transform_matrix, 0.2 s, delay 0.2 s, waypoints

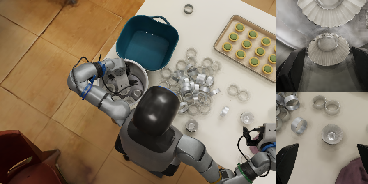R 220 -343 119, 67 41 -62, 47 -88 -7, 82. L 192 253 27, 8 8 -99, -70 71 0, 63. Camera -187 -41 1183, 29 15 -94, 47 -88 0
right matrix: 0.572 0.472 0.671 0.220 0.246 -0.879 0.409 -0.343 0.783 -0.068 -0.619 0.119; gripper: 0.082
left matrix: -0.707 -0.703 0.076 0.192 -0.699 0.711 0.080 0.253 -0.110 0.004 -0.994 0.027; gripper: 0.063

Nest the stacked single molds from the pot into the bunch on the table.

right matrix: 0.572 0.472 0.671 0.220 0.247 -0.879 0.409 -0.343 0.783 -0.068 -0.619 0.119
left matrix: -0.710 -0.700 0.074 0.192 -0.696 0.714 0.082 0.253 -0.110 0.006 -0.994 0.027; gripper: 0.023
